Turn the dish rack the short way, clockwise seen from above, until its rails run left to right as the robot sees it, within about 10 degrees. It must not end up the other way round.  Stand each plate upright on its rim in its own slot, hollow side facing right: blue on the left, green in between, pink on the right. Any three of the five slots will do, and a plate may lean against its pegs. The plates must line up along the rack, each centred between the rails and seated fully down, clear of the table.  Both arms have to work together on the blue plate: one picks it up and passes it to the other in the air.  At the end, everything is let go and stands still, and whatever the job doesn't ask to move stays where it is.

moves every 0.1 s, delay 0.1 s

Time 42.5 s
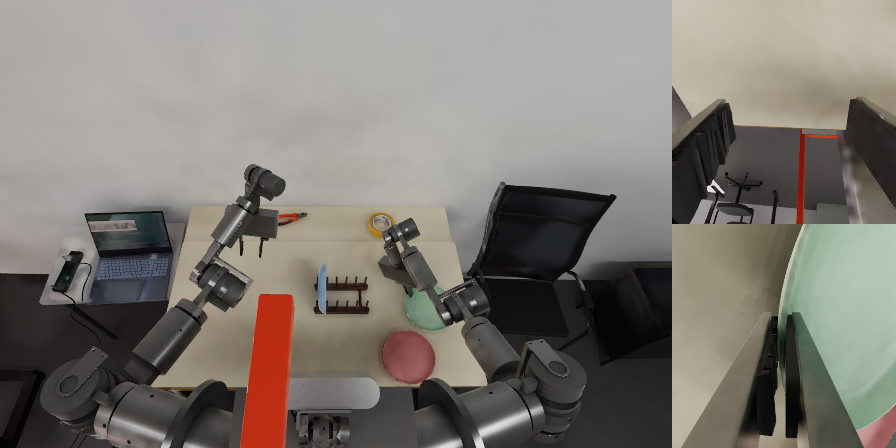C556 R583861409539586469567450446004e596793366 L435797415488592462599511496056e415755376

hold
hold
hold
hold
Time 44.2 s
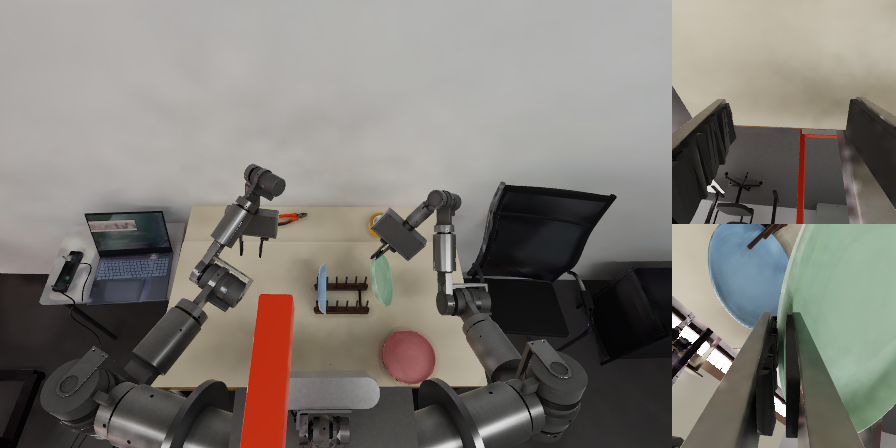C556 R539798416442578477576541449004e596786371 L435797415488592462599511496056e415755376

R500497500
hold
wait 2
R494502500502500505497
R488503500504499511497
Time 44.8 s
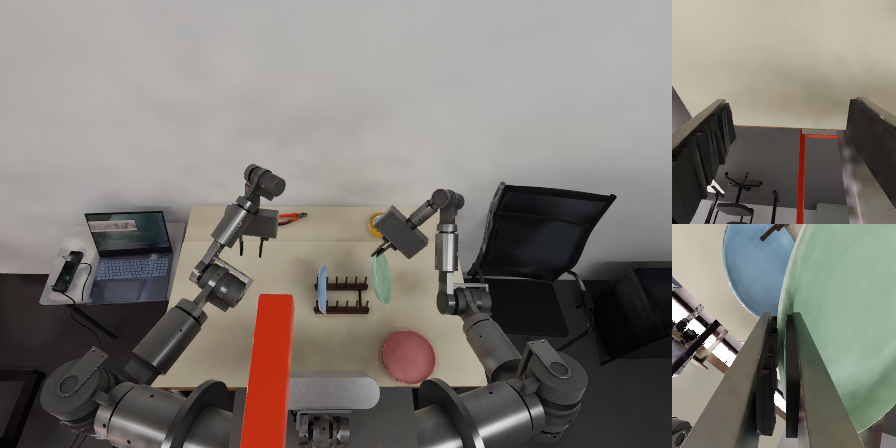C556 R539796416439576477574545450004e596786370 L435797415488592462599511496056e415755376

R492503499503499508497
R492504499503499508497
R487504500505498511497
R491503499503499507497
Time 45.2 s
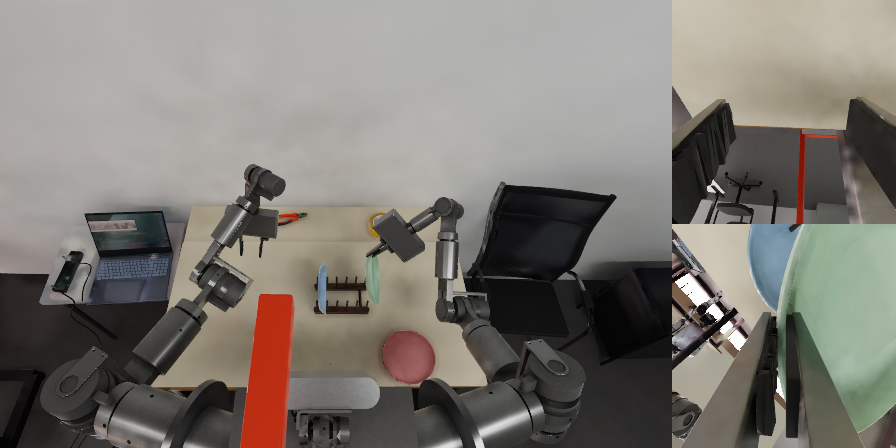C556 R534797416428567480567559454004e596791366 L435797415488592462599511496056e415755376

R492503499502499507497
R488503500504498511497
R492503499503498508497
R492503498503499508497
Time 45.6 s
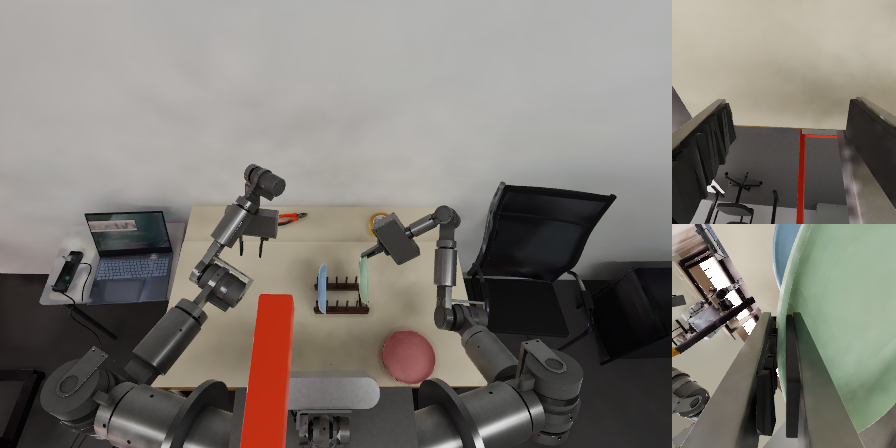C556 R530798416420558482559569459004e596796362 L435797415488592462599511496056e415755376

R488503499505499511497
R492504499503499507497
R492503499502498508497
R488503499504498512497
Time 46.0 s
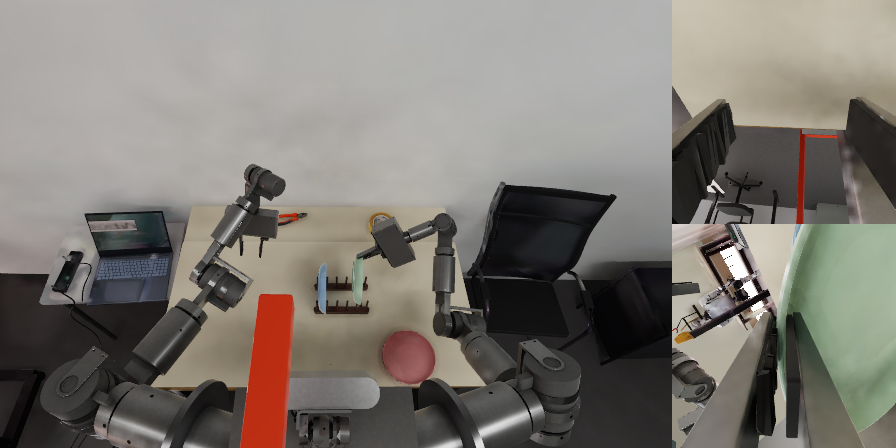C556 R526799416414547483550579464004e595799358 L435797415488592462599511496056e415755376

R491503499503499508497
R491503499503499507497
R488503499505498511497
R492503499503499508497
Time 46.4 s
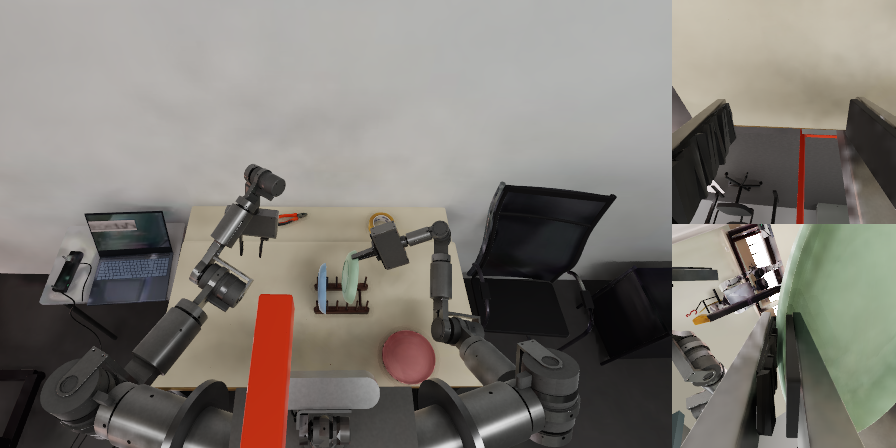C556 R521800415408535483538588470004e594802354 L435797415488592462599511496056e415755376

R498507499
R500512499
R501513500
R502512500
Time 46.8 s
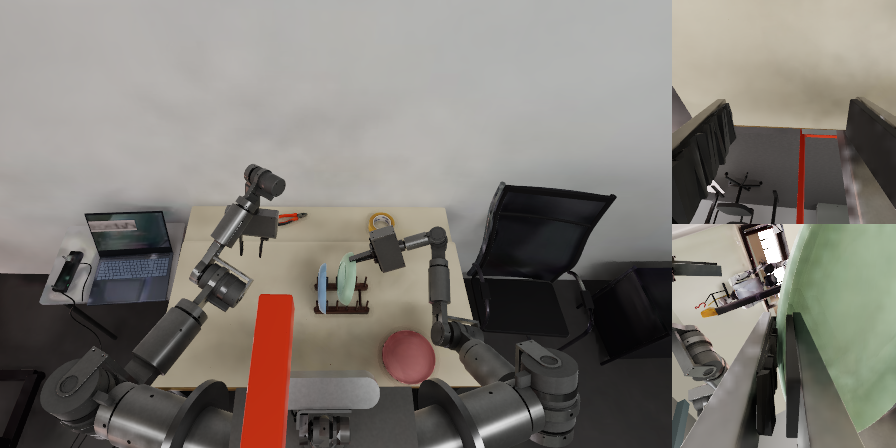C556 R520804415406531484534590472004e594804351 L435797415488592462599511496056e415755376

R502513500
R502513500
R501512500500500499497
R500512500
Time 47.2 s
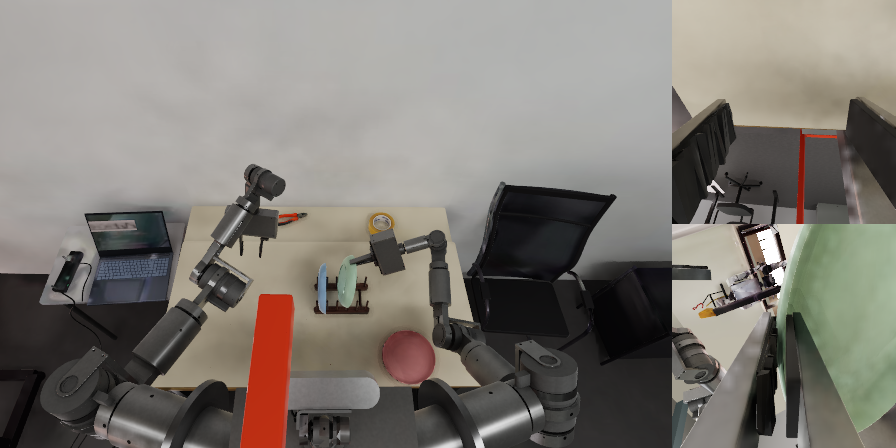C556 R520809415406531484534590472004e595805350 L435797415488592462599511496056e415755376

R500507500
R498507500499500498497
R496509500500500496497
R497506500
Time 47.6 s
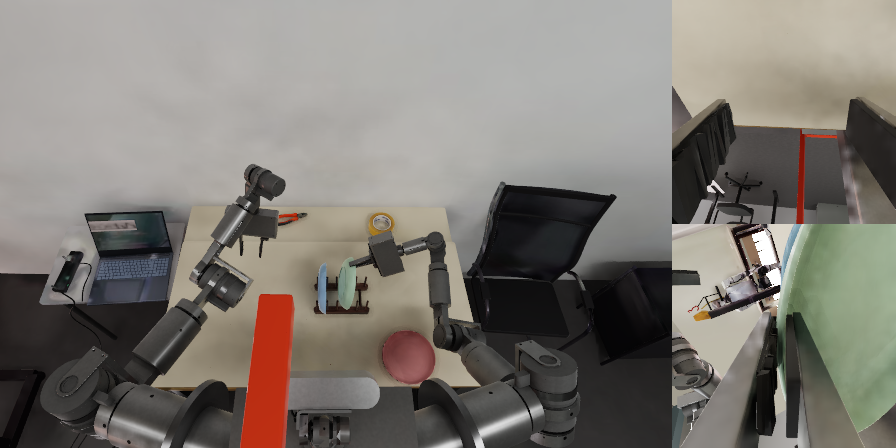C556 R520813415407533483537589472004e596806350 L435797415488592462599511496056e415755376

R498505500500500498497
R497507500500500497497
R497506500
R498505499500500498497
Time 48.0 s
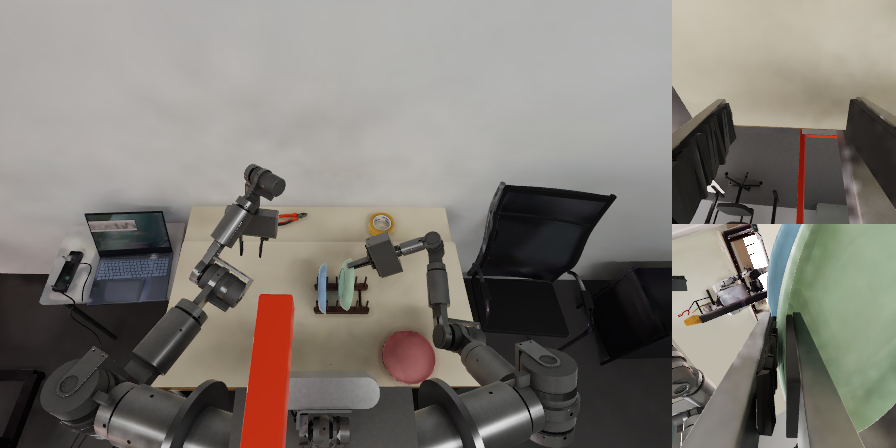C556 R519816415408537484540587472004e595806350 L435797415488592462599511496056e415755376

R498505499
R497505500499500498497
R498504500
R499503500
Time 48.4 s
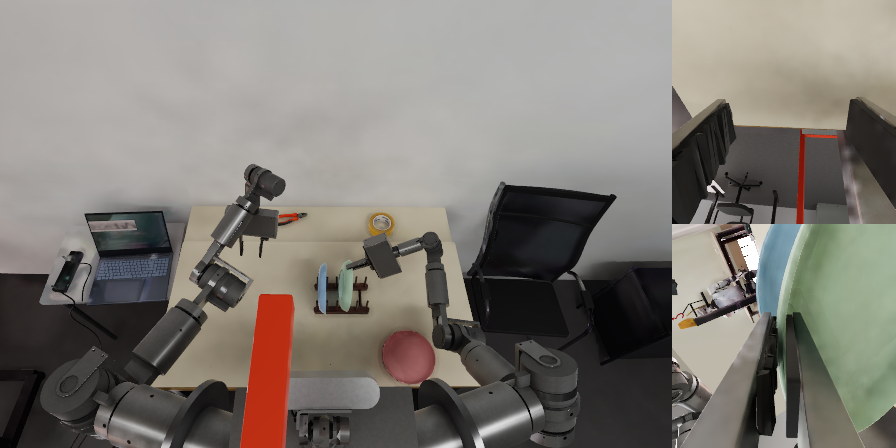C556 R518818415410539483542586471004e595806350 L435797415488592462599511496056e415755376

R499504500500500499497
R498504500500500498497
R498503500
R499502500
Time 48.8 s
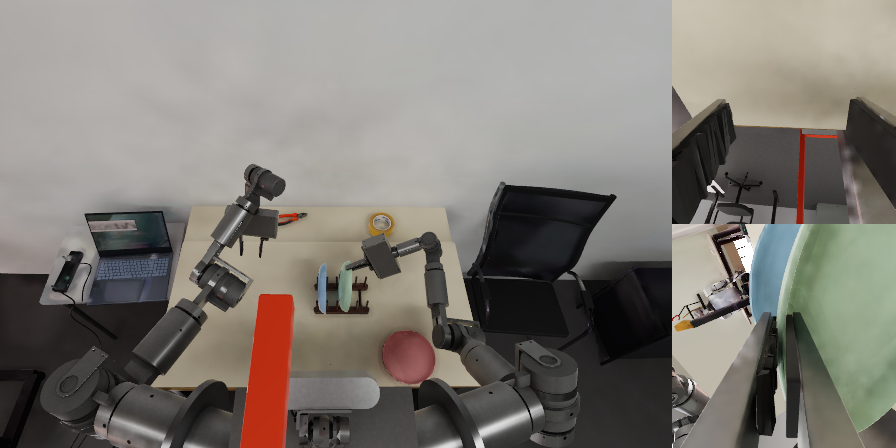C556 R517819415410541483544585471004e595805350 L435797415488592462599511496056e415755376

R499502500500499499497
R499503500
R499502500
R499502500500500499497
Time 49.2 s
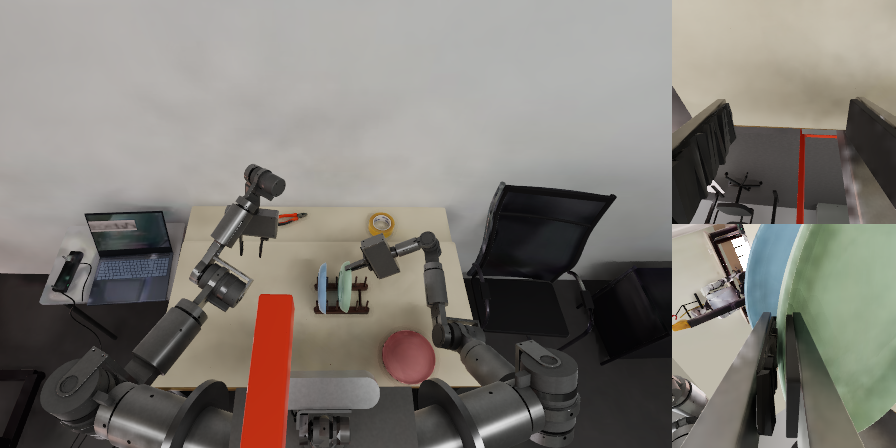C556 R517820415411542483545585472004e595805351 L435797415488592462599511496056e415755376

R499502500
hold
R499502500500500499497
R499502500
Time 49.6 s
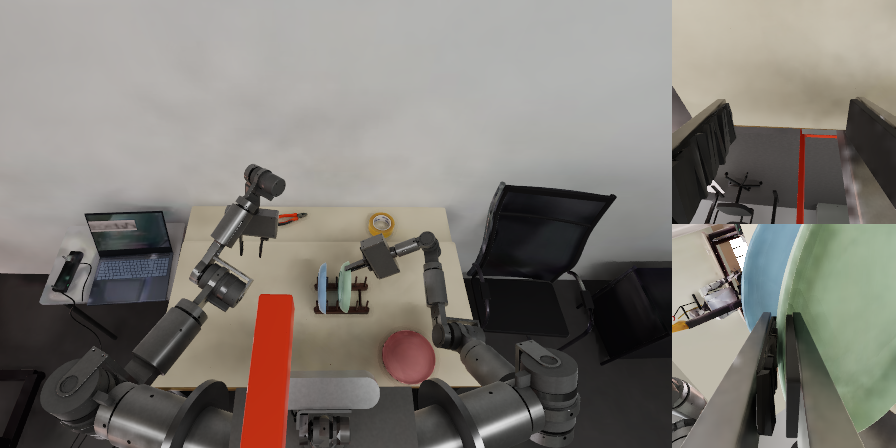C556 R517821415411543483546584472004e595805351 L435797415488592462599511496056e415755376

R499502500
hold
R500501500
R500502500
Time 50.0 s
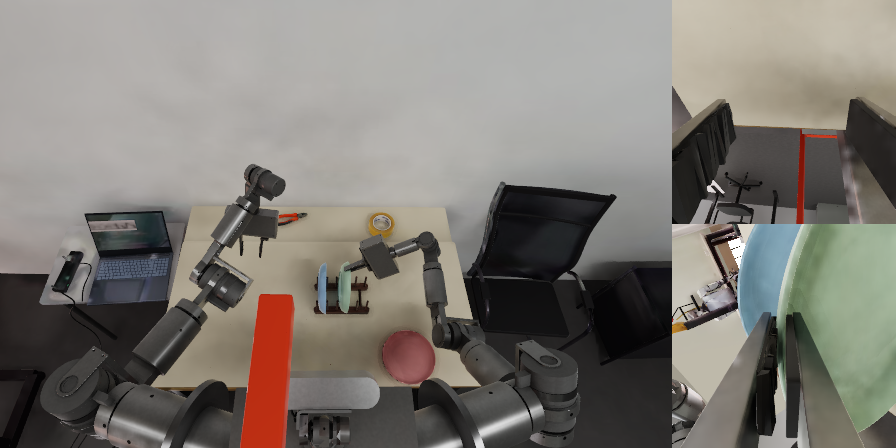C556 R516822415411543483546584472004e595805351 L435797415488592462599511496056e415755376

R500503500
R500502500
hold
hold
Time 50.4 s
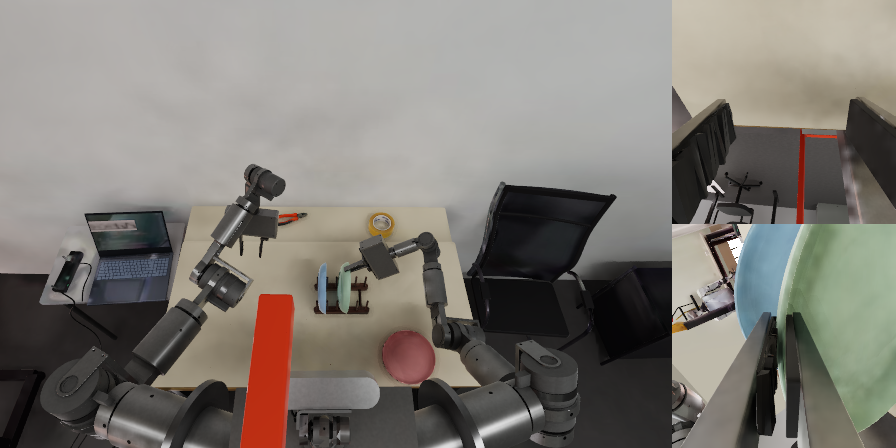C556 R516822415411543483546584472004e595805351 L435797415488592462599511496056e415755376

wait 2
R501500500500500499540
R501499500500500499540
R502498500500500500540
R503498500500500500523
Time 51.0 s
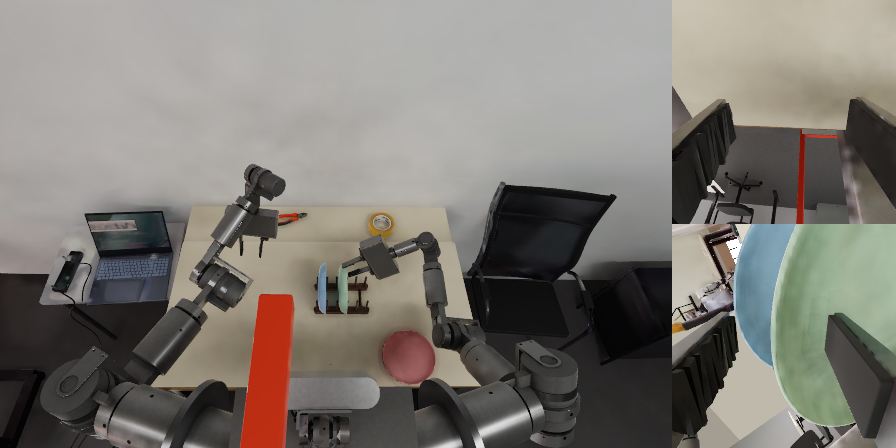C556 R517822415412544483547584472051e595805351 L435797415488592462599511496056e415755376

R506495501500501500507
R510491502
R511491502
R506495501
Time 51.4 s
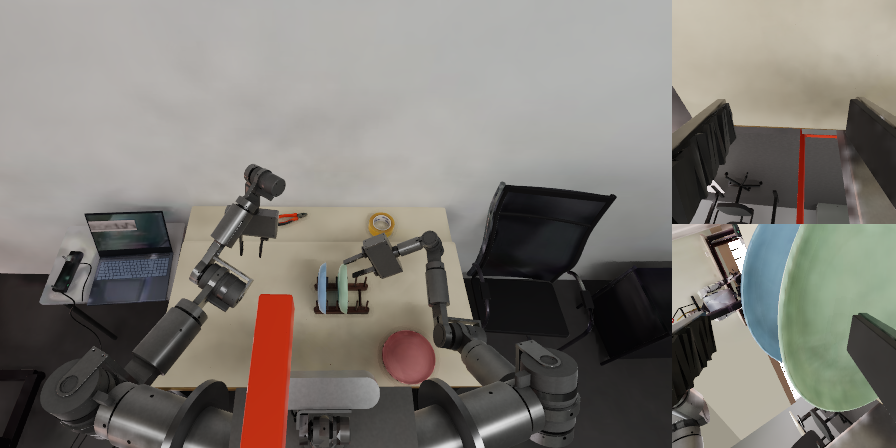C556 R520820416411543483546584471066e596805351 L435797415488592462599511496056e415755376

R506495501
R509492502
R510490503
R506494501
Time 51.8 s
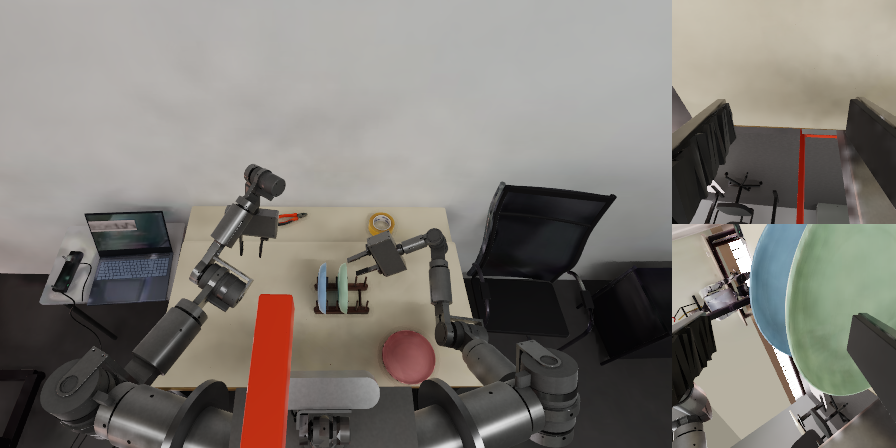C556 R523817416411543483546584471066e597805352 L435797415488592462599511496056e415755376

R502499500
hold
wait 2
R502503497498499497500e500499501
R507513488493499491500e501500501
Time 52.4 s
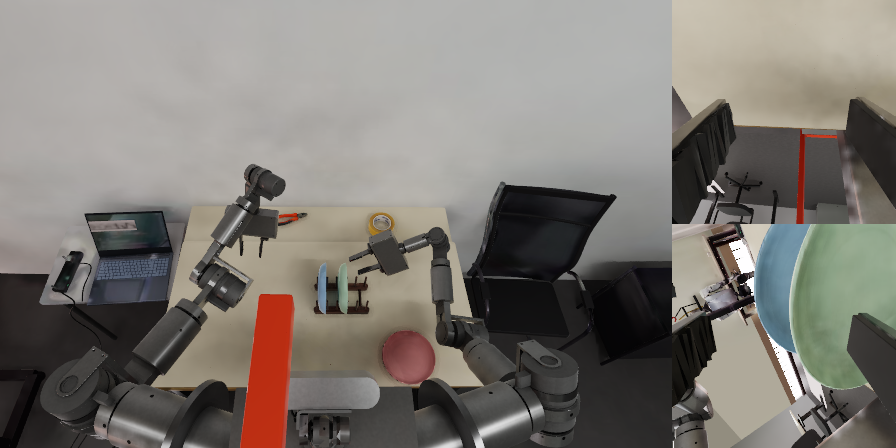C556 R524816416412544483547583471066e598805353 L435797415488592462599511496056e415755376

R514525477487500484500e502502498
R521533469483500477500e502503498
R528534466481502472500e502502499
R534531467481505470500e502503498
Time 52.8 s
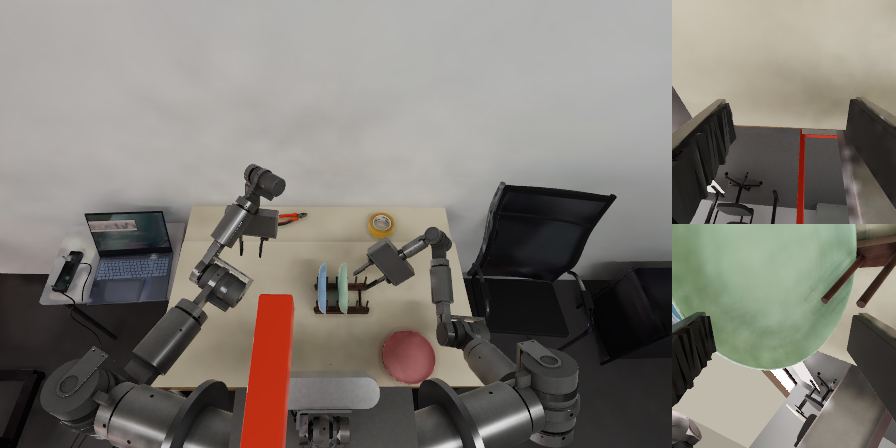C556 R532828405428563471568557455066e598805352 L435797415488592462599511496056e415755376

R537527470483508469500e502503498
R535520474486509472500e502503498
R528513480489507479500e502502499
R516507490494504488500e501501500
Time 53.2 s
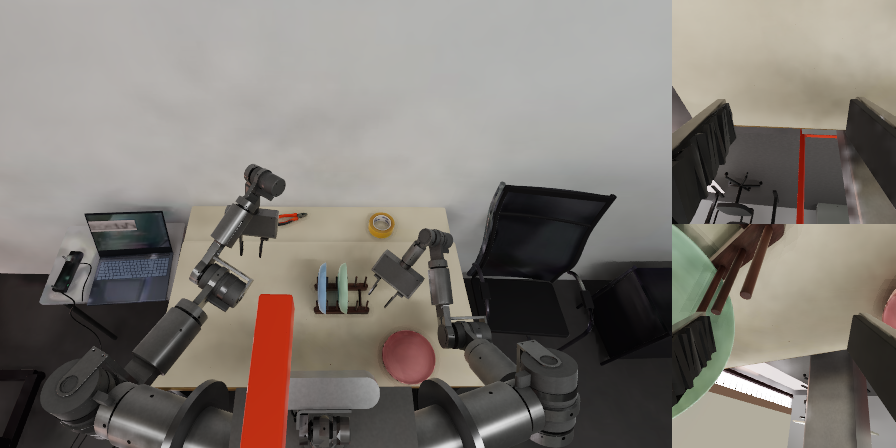C556 R548839393456581460577511438066e599806351 L435797415488592462599511496056e415755376

R506502497499502495500e500500500
hold
hold
hold
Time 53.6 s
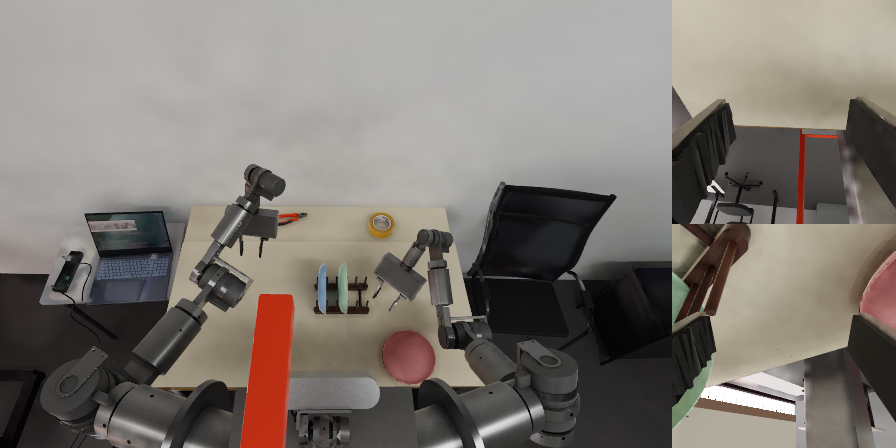C556 R551840391462583459576503435066e599807351 L435797415488592462599511496056e415755376

hold
R501503497498501497500e499500500
R504511490495504489500e496501498
R509519482493507479500e493502495
R513524476493509472500e490503493
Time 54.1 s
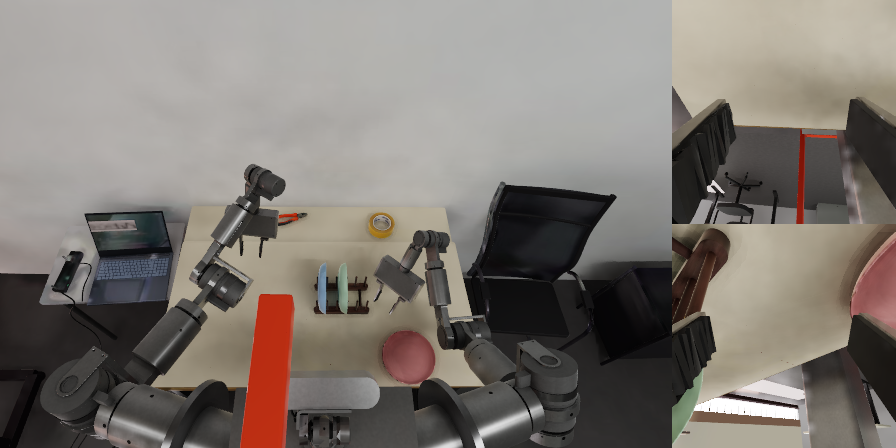C556 R553843388471585456572490432066e598807351 L435797415488592462599511496056e415755376

R516524474494511468500e489504491
R518520475497512467500e489503491
R518514480500511470500e490503492
R515509486501509476500e492502494
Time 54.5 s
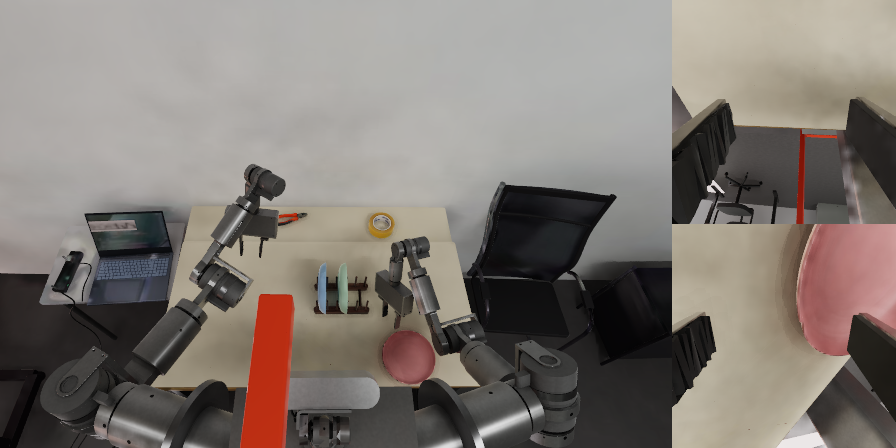C556 R561853377505588453545456422066e594808347 L435797415488592462599511496056e415755376

R508504492501505485500e495501497
R502501497501502495500e498500499
hold
hold
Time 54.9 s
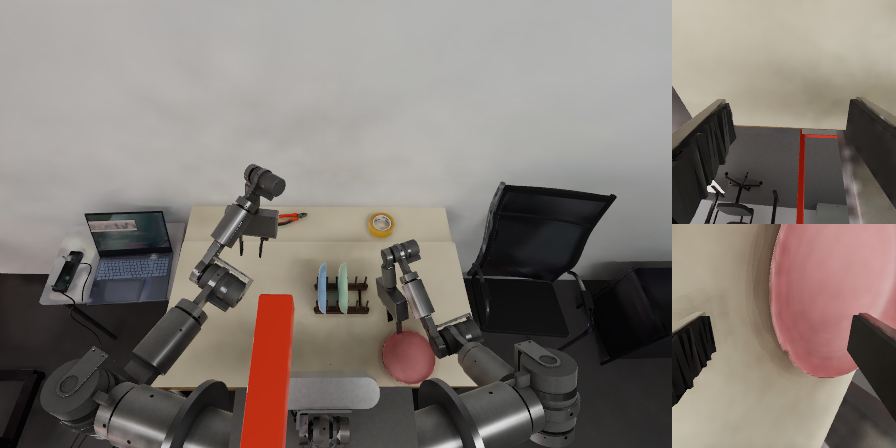C556 R564854374518587454531450419066e592809346 L435797415488592462599511496056e415755376

hold
hold
R502505499500500500460
R504510498500500500460
R504509498500500500484
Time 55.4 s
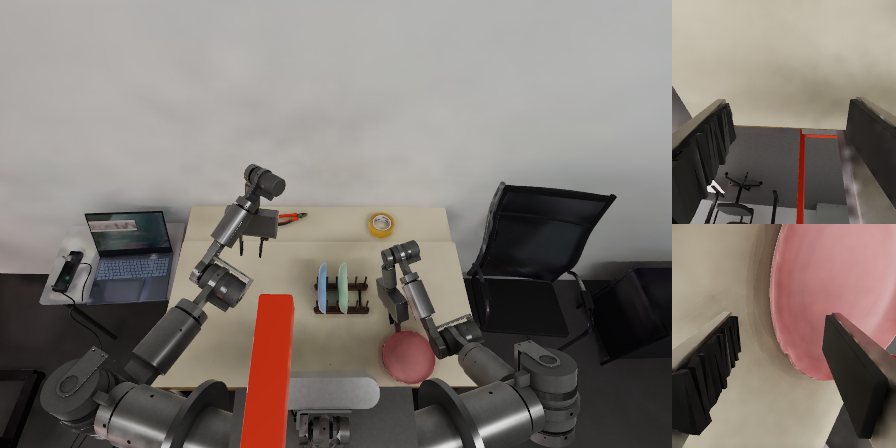C556 R564856374518587454531450419035e593809345 L435797415488592462599511496056e415755376

R504508499500499500495
R504508499
R504508499
R503507499
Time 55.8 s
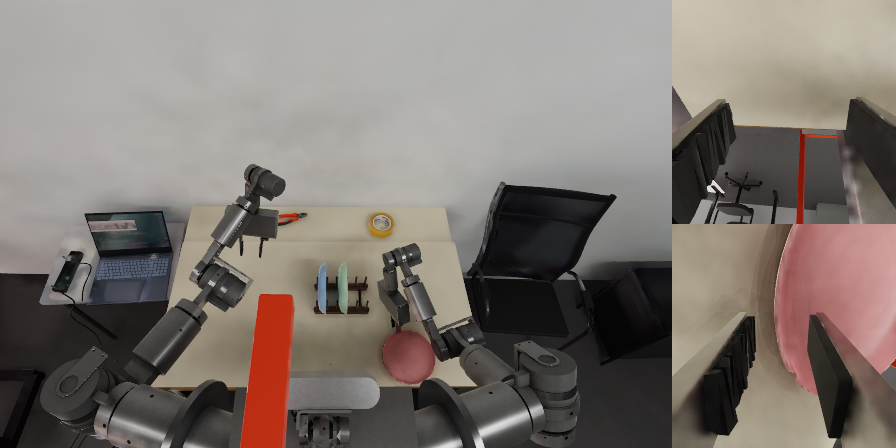C556 R566859374518587454531450419026e594811344 L435797415488592462599511496056e415755376

R502504499
R501504499
R501505498
R502505498
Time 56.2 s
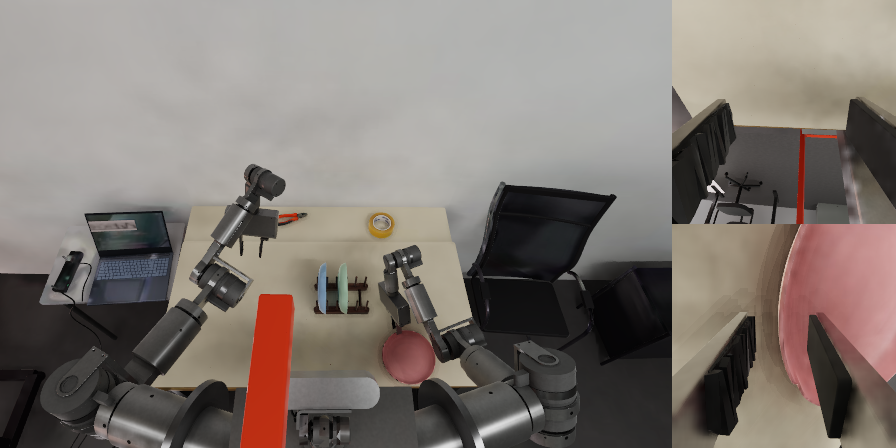C556 R567861373519587454531450419025e595811343 L435797415488592462599511496056e415755376

R501504498
R501504498
R501504498
R501502498
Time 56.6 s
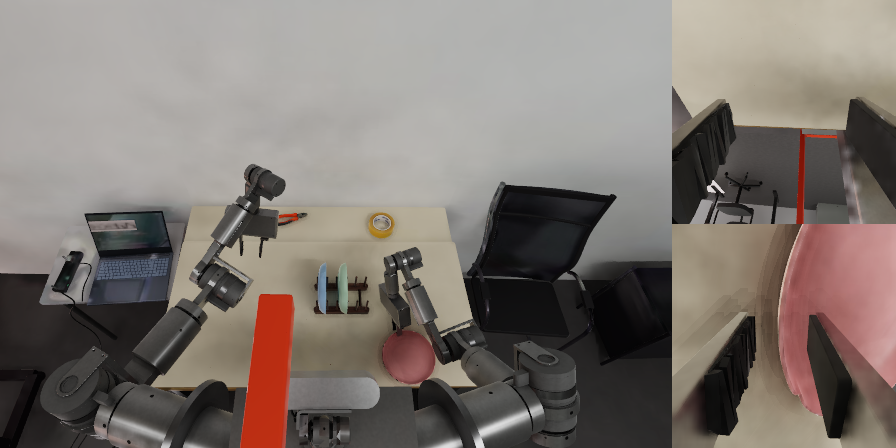C556 R567863372519587454531450419025e596812342 L435797415488592462599511496056e415755376

R500502499
R500503499
R501502499
R501502499
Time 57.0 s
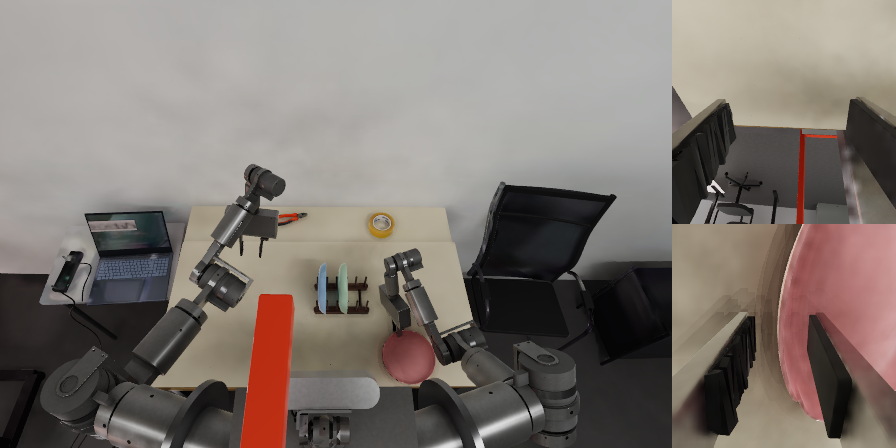C556 R568864372519587454531450419025e596813341 L435797415488592462599511496056e415755376

R500502499
R500502499
R500502498
R500502498
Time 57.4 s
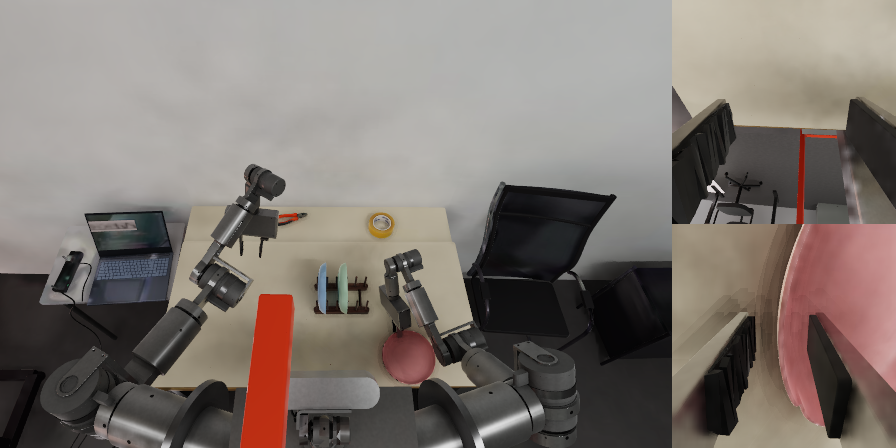C556 R568865371519587454531450419025e596813341 L435797415488592462599511496056e415755376

R501502499
R501502499
R500502499
R500502499
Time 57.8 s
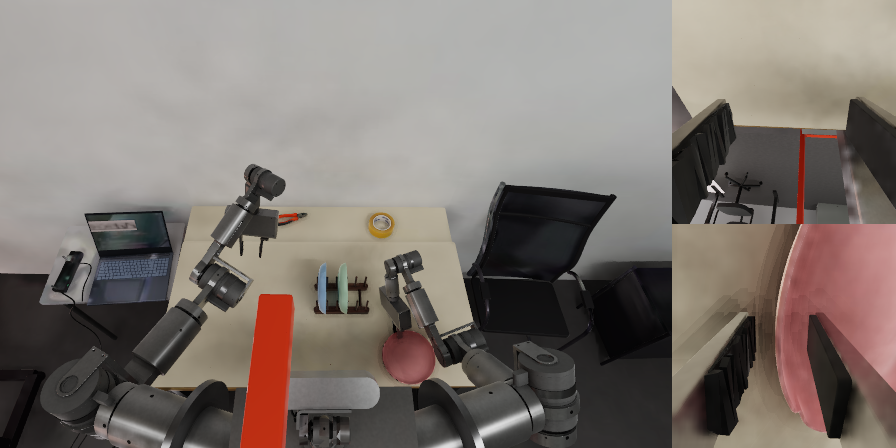C556 R568866371519587454531450419025e596814340 L435797415488592462599511496056e415755376

R500502499
hold
hold
hold
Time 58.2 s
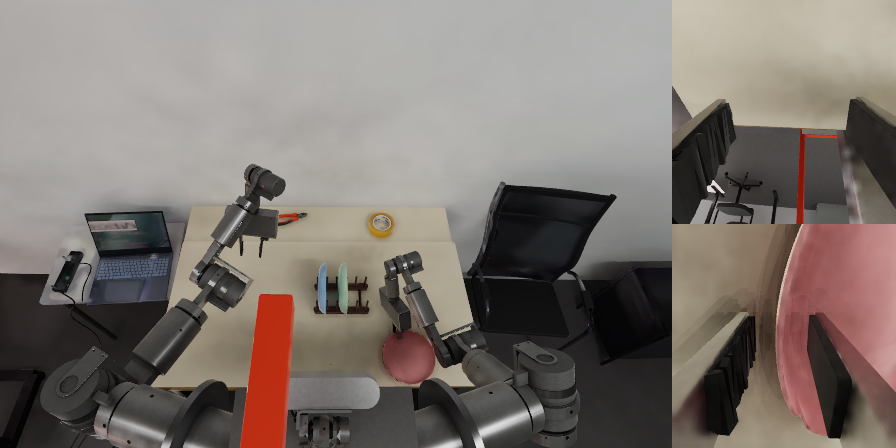C556 R568867371519587454531450419025e597814340 L435797415488592462599511496056e415755376

hold
R500501500499501501475
R500501500499501501475
hold
hold
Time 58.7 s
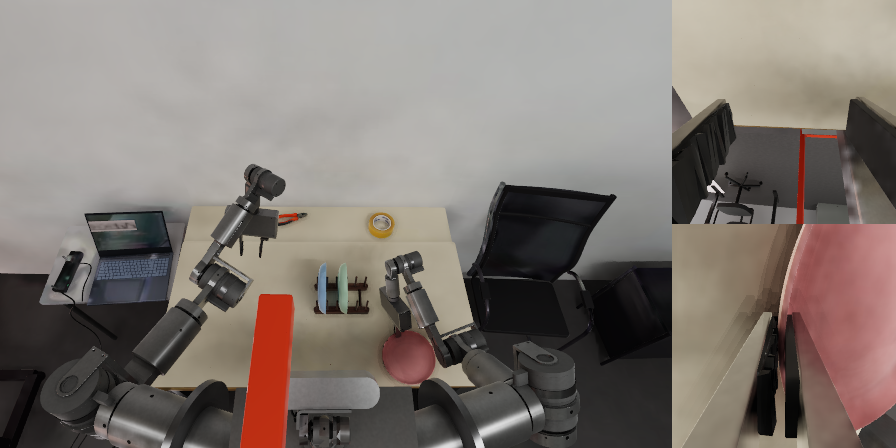C556 R568867370518586453531450419003e597814340 L435797415488592462599511496056e415755376

R500494500
R500488500
R500492500
R500492500
R500488500
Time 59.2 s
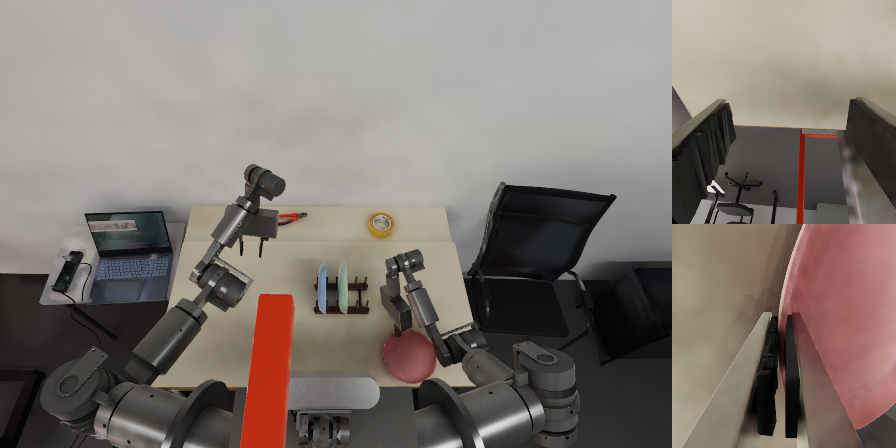C556 R568863370518586453531450419003e597813341 L435797415488592462599511496056e415755376

R500493501
hold
hold
hold
